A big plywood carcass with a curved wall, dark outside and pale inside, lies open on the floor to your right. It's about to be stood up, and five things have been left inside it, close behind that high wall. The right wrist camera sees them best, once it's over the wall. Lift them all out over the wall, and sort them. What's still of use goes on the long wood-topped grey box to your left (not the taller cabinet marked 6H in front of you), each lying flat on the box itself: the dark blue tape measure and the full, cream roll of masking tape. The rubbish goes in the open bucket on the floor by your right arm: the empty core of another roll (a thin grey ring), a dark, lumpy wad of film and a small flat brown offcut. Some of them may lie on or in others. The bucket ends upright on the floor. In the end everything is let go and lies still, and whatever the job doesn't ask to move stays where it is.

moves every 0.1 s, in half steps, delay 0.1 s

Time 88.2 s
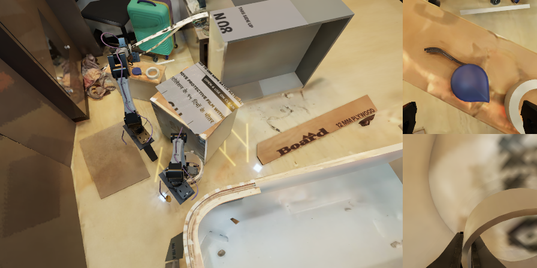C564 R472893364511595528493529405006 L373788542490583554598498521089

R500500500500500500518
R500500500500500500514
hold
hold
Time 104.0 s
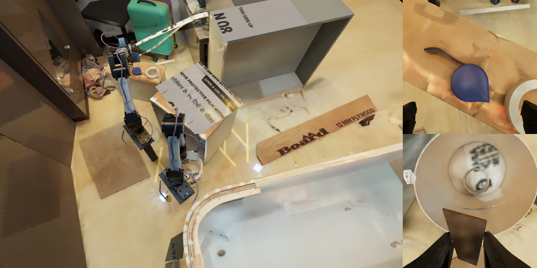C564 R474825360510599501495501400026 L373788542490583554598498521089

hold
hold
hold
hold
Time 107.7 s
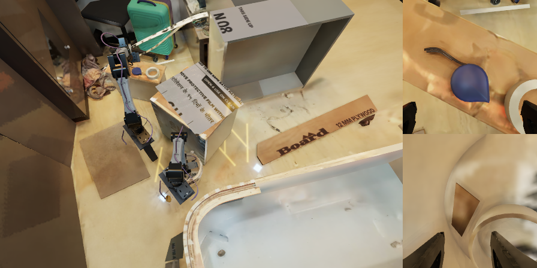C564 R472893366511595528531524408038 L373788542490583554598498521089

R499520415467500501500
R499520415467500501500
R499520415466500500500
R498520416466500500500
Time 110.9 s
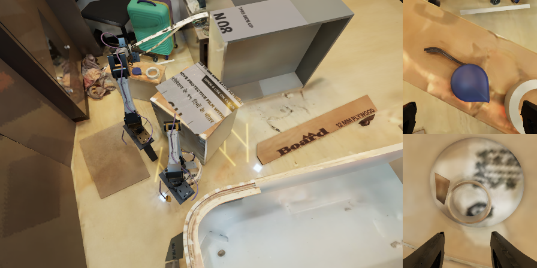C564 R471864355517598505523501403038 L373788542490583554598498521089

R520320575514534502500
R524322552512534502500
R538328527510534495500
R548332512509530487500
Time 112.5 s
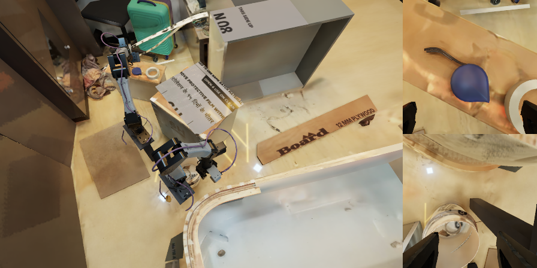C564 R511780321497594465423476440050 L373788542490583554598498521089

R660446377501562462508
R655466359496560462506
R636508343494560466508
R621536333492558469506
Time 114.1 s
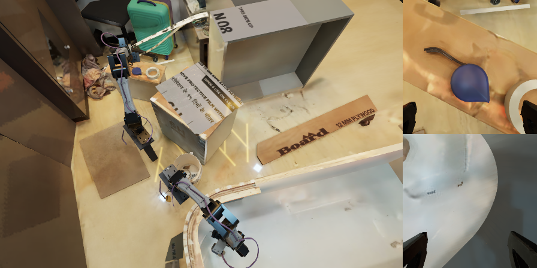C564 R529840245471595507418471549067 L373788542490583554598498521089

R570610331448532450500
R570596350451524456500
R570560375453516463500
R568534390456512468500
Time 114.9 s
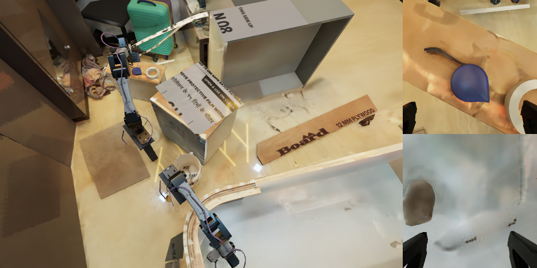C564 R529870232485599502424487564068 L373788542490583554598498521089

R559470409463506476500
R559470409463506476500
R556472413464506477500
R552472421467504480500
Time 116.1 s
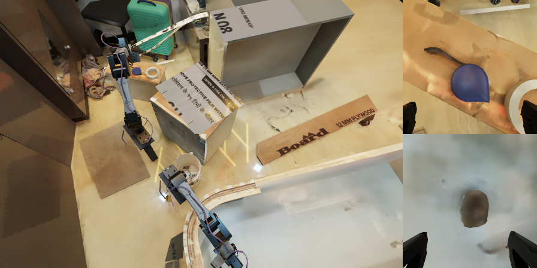C564 R537866220495599487426505567068 L373788542490583554598498521089

R497506503
R498506506
R498506506
R496506507
R495506506
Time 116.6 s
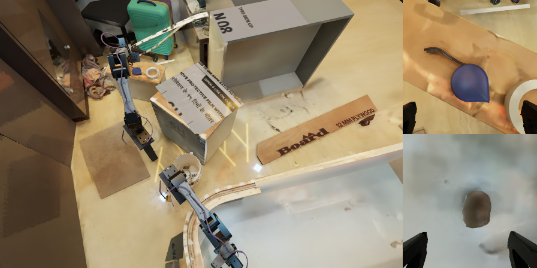C564 R537866220495599486426506567068 L373788542490583554598498521089

R495506506
R496506507
R495524509500498500500
R494544510500496500500
R492568512
R490586515501494498500
R489586517
R490576515
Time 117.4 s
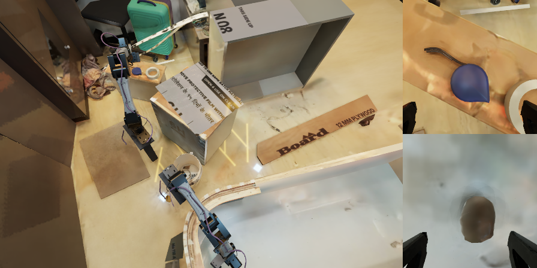C564 R537874220496599485426507567068 L373788542490583554598498521089

R495558509
R498544506
R496536507
R492534512
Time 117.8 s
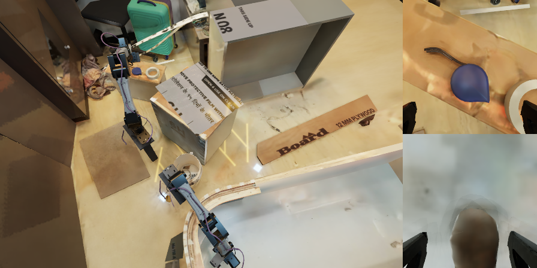C564 R538883220498599483426509566068 L373788542490583554598498521089

R487528518506496502500
R485524521507496504500
R486518520507496504500
R489514517506496502500
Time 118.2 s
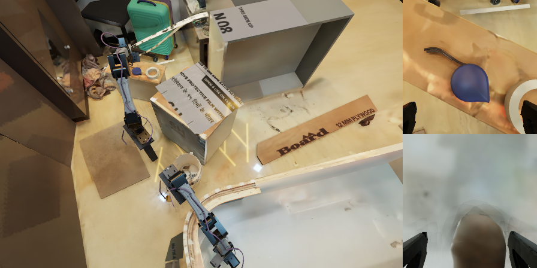C564 R538885219498598483426510566068 L373788542490583554598498521089

R489514517506496502500
R489514517506496502500
R489514517506496502500
R490512515506498502500
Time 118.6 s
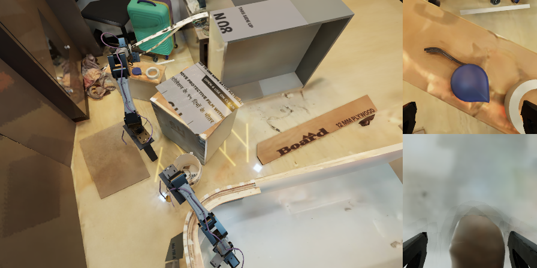C564 R537885220497599483425509566068 L373788542490583554598498521089

R497506510
hold
R505496497
R505498497
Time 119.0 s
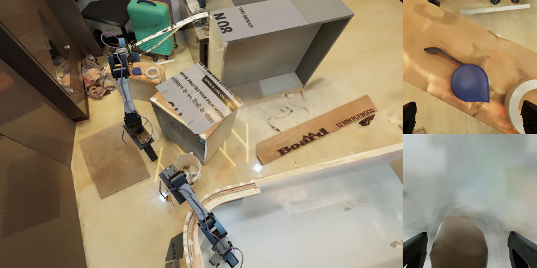C564 R536887222496599486425506565068 L373788542490583554598498521089

R503498497
R503498497
hold
hold
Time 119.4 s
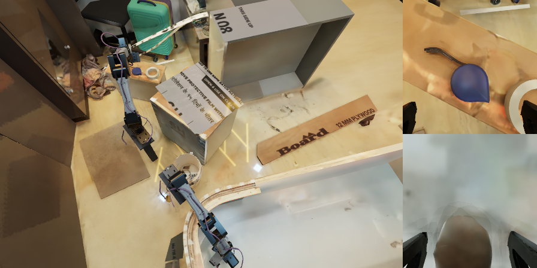C564 R536887222497599486425507565068 L373788542490583554598498521089

R501500498500500500495
R501500498500500500495
R500500500500500500493
R499500502500500500493
R497502503500500500493
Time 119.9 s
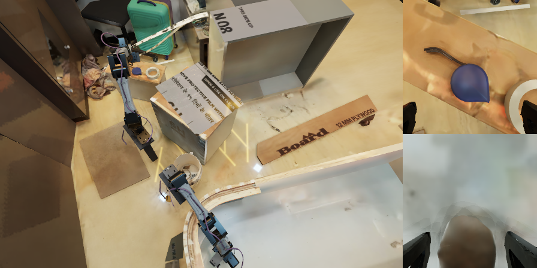C564 R537886221497599485425507565061 L373788542490583554598498521089

R497502503500500500493
R497502503500500500493
R497502503500500500493
R499500502500500500493
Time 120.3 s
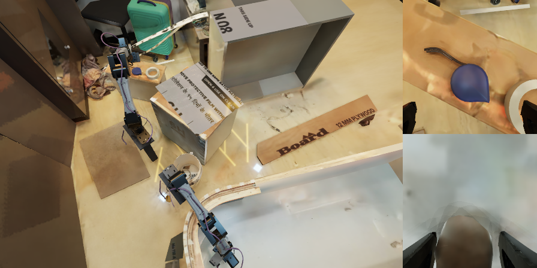C564 R536886222497599486425507565052 L373788542490583554598498521089

R501498498500500500493
R503498497500500500493
R503498497498500499493
R504498495498500499493
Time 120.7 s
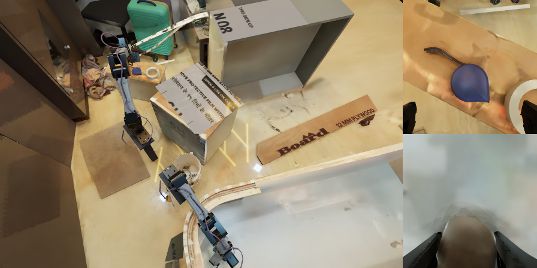C564 R536887222496599486425507565041 L373788542490583554598498521089

R503498497498500499493
R501498498500500500493
R501498498500500500495
R501498498500500500506
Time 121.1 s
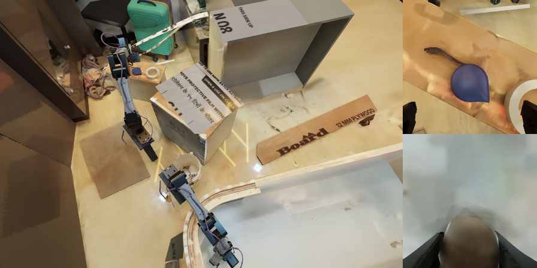C564 R536887222497599486425507565038 L373788542490583554598498521089

hold
R503498497
R503498497
R503498497
R503498497
R503498497
R503498497
R503498497
R503498497
R503498497
R503498497
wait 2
R527440468493500496500
R549384439487498491500
R557334446487496494500
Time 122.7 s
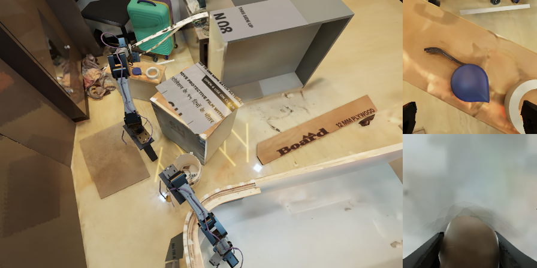C564 R536886222496599486425506565038 L373788542490583554598498521089

R564300449487492494500
R551304493493488502500
R533328541501482511500
R506360592509478523500
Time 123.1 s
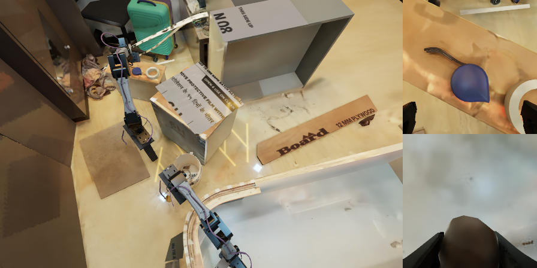C564 R544857216500598481423512563038 L373788542490583554598498521089

R487376620515474531500
R479370627513472534500
R481356621508470533500
R489338612501468527500
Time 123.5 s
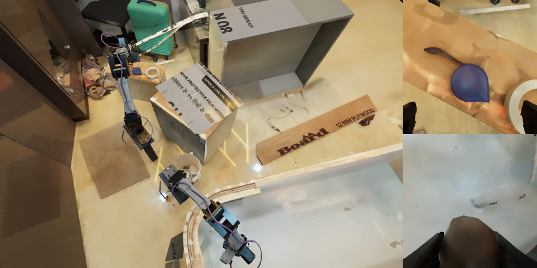C564 R546837234491599488414498551038 L373788542490583554598498521089

R491328606496466523500
R489326606493464518500
R486328606491464516500
R478334612488462514500
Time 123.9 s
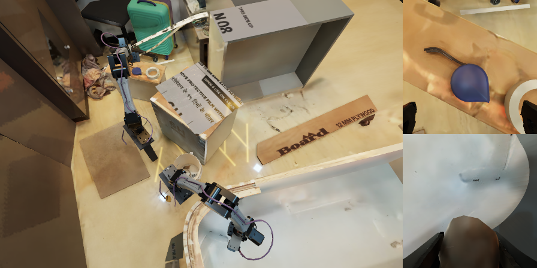C564 R549810252488598484406494534038 L373788542490583554598498521089

R474340614487460510500
R462352625485458505500
R456358628483456501500
R444380636483452499500
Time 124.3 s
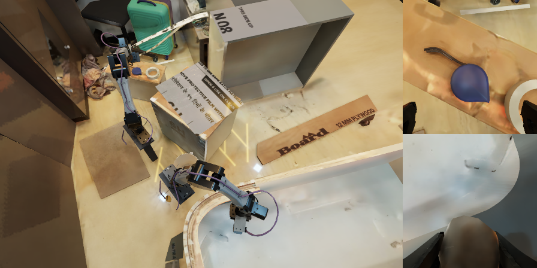C564 R549784271495597475401498512038 L373788542490583554598498521089

R437396641483450499500
R420438650486446501500
R411468653489442504500
R393518648490442512500
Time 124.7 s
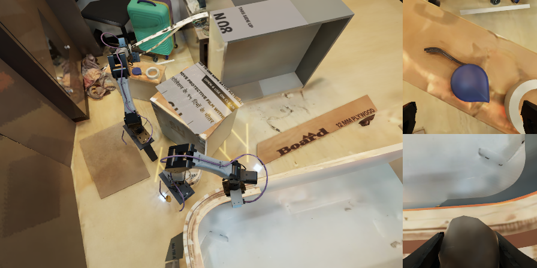C564 R542768298511595470402504479038 L373788542490583554598498521089

R385548638490442518500
R373574618489444522500
R369586604487446521500
R372592585488444514500
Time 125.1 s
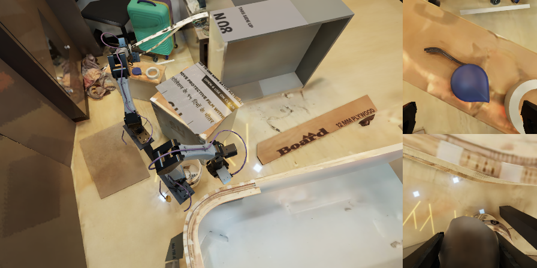C564 R522775324512595472419493442038 L373788542490583554598498521089

R379594578489442507500
R394596575494440498500
R406600580499440492500
R422600601514442486500
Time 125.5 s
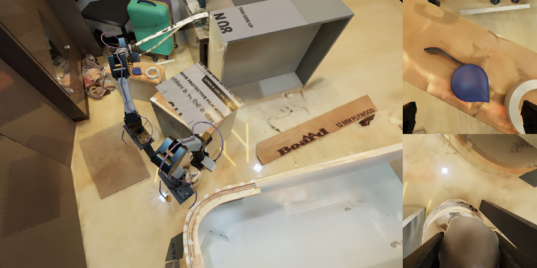C564 R500791338517594471451483415038 L373788542490583554598498521089

R432598623528444482500
R434604630539454491500
R428610625543462505500
R430608585536476520500
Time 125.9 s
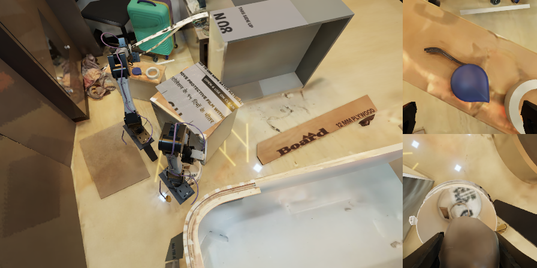C564 R486807353528595486485490402038 L373788542490583554598498521089

R431600554528484532500
R444574529521492531500
R453554512514492527500
R468528504509494518500
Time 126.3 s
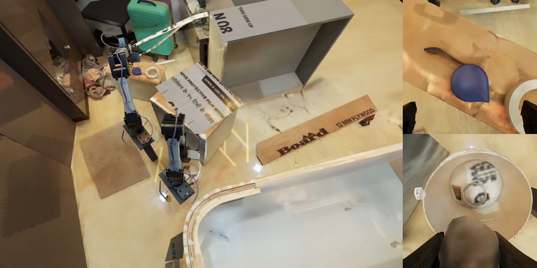C564 R477822360516599498494499400038 L373788542490583554598498521089

R480512499505496510500
R489504491500496506500
R493502484
R495502478
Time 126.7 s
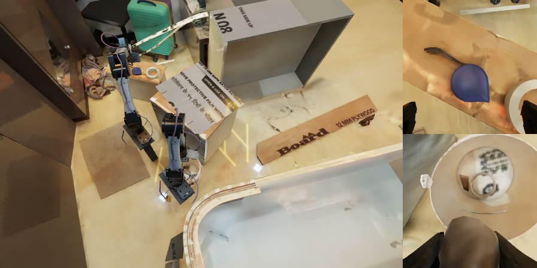C564 R474824363510599503495503400038 L373788542490583554598498521089

R497502476
R498502480
R499502489
R500502494
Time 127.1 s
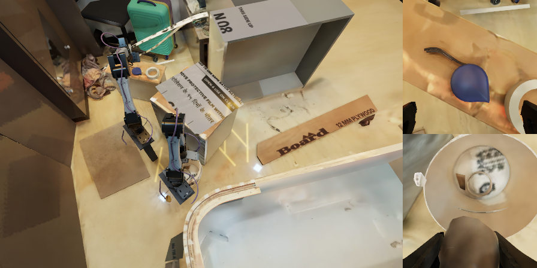C564 R474825361510600501496502400038 L373788542490583554598498521089

R500502494
R500502494
hold
hold
hold
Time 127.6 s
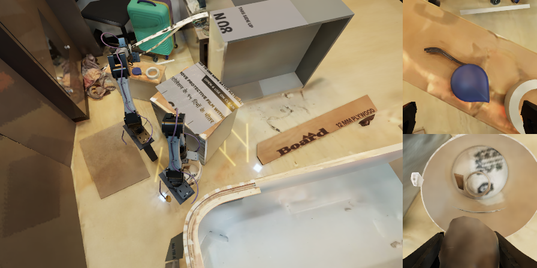C564 R474825360510600501496501400038 L373788542490583554598498521089

hold
R506518500498496496500
R511538496497490492500
R522572495492482485500
R533592502494474479500
R537606516499466473500
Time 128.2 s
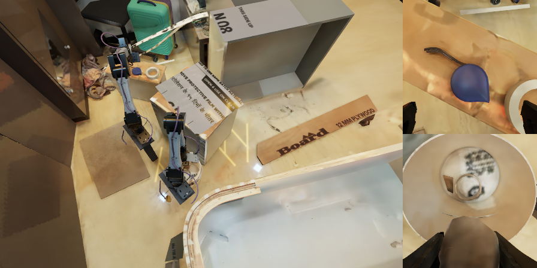C564 R474833356512599494502494400038 L373788542490583554598498521089

R537608521504462467500
R532604527511456465500
R527600533516454466500
R519590530519454472500
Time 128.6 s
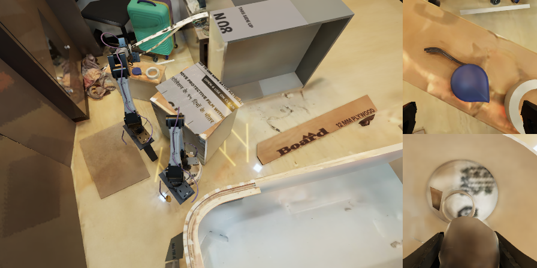C564 R477853354525597494521489403038 L373788542490583554598498521089

R512582532521454476500
R506570534520458483500
R501564535519462487500
R497558537520472496500
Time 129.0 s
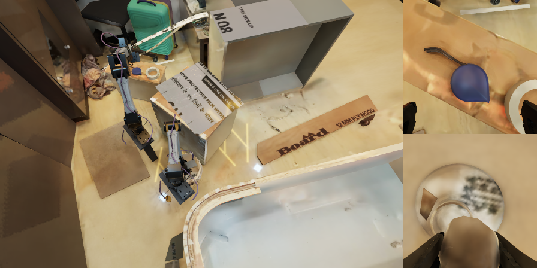C564 R477868352533594505542490410038 L373788542490583554598498521089

R496556533517478501500
R492552528516484509500
R486552525514490514500
R482552524514496520500
